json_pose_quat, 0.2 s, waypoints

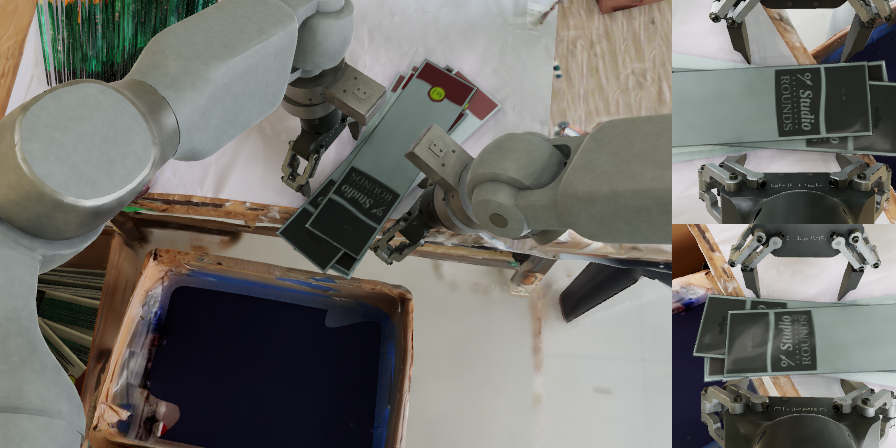R 484 -89 1, 28 30 -91, 73 -68 0, 102. L 559 -18 1, -9 -10 -99, -73 68 0, 102. Camera 111 24 999, 35 -4 -94, -10 -99 0
{"right": {"position": [0.484, -0.089, 0.001], "rotation": [0.085, -0.896, -0.391, -0.194], "gripper": 0.102}, "left": {"position": [0.559, -0.018, 0.001], "rotation": [0.060, 0.399, -0.915, 0.028], "gripper": 0.102}}

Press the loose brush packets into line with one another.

{"right": {"position": [0.487, -0.086, 0.000], "rotation": [0.084, -0.896, -0.391, -0.192]}, "left": {"position": [0.553, -0.025, 0.001], "rotation": [0.063, 0.398, -0.915, 0.030]}}
